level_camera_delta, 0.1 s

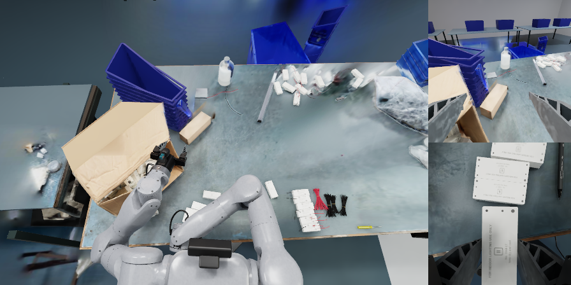R -105 1151 130, 2 99 16, 99 0 -15, 37. L -148 838 442, 21 34 92, 97 0 -22, 78. Camera 1240, 1 88 48, 100 -2 0

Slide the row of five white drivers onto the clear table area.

R499499502501500500463 L500500500500500500500
